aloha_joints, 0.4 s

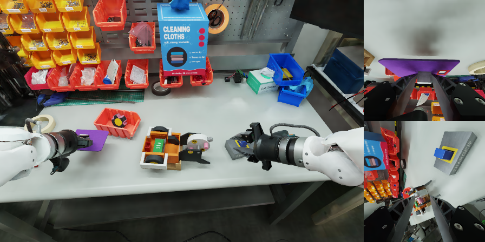R joints 75 -68 -111 -123 -150 27 27, 458 -195 144, 64 51 -58, -50 -29 -81, 32. L joints 119 44 -94 -101 51 -9 -2, 582 313 101, 70 -13 -70, 18 98 0, 28. Camera 96 17 658, 68 -8 -73, -12 -99 0
[2.082, 0.763, -1.636, -1.763, 0.884, -0.161, -0.039, 0.33, 1.302, -1.190, -1.944, -2.140, -2.623, 0.478, 0.468, 0.39]

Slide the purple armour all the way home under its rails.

[2.071, 0.836, -1.734, -1.888, 0.769, -0.138, -0.183, 0.00, 1.302, -1.190, -1.944, -2.140, -2.623, 0.478, 0.468, 0.38]
